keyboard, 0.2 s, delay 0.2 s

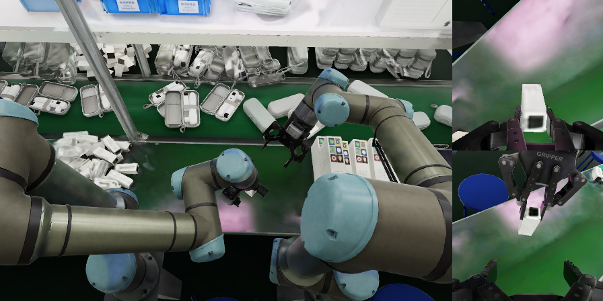R 160 809 444, -44 83 -33, -79 -18 59, 88. L 85 840 364, 22 94 27, -76 -1 65, 33. Camera 964, 0 86 50, 100 0 0

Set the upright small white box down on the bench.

R> a8 f8 s9 k3 e1 l1 L> x33
